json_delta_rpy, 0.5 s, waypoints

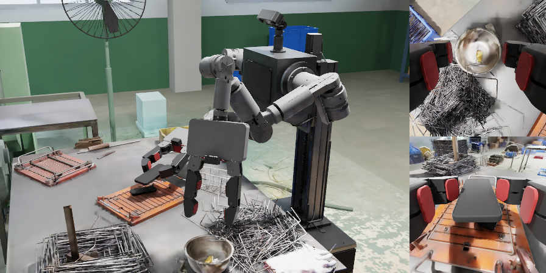R 584 71 115, 80 53 -27, 55 -84 -2, 48. L 532 588 182, 20 24 -95, 74 -67 -2, 106. Camera 949 1676 859, -32 -88 -34, -94 34 0

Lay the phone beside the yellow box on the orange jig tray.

{"right": {"position": {"x": 16.0, "y": 70.8, "z": -14.2}, "rotation": {"roll": -1.4, "pitch": 1.3, "yaw": -3.2}, "grip": 0.36}, "left": {"position": {"x": -0.1, "y": 0.0, "z": -0.2}, "rotation": {"roll": 0.0, "pitch": 0.0, "yaw": 0.1}}}
